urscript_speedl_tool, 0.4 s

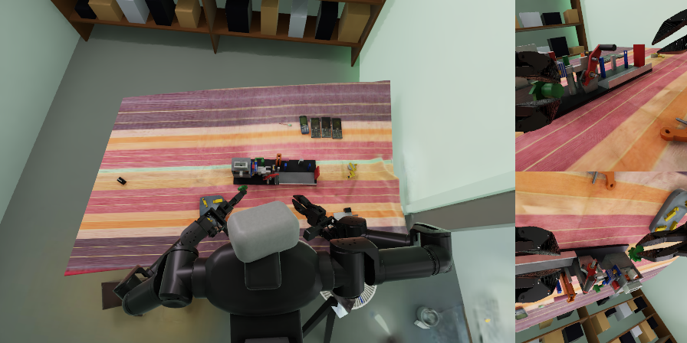R 158 1170 226, -61 44 66, 14 -76 64, 20. L -86 1195 259, 60 45 66, -38 89 -26, 22. Camera 1286, -1 96 30, 100 2 0

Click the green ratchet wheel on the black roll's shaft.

speedl(in_tool([0.000, 0.000, 0.000, 0.00, 0.00, 0.00]), a=5) # right
rq_move(199) # right
speedl(in_tool([0.042, -0.015, 0.041, -0.07, 0.09, 0.22]), a=5) # left
rq_move(255) # left
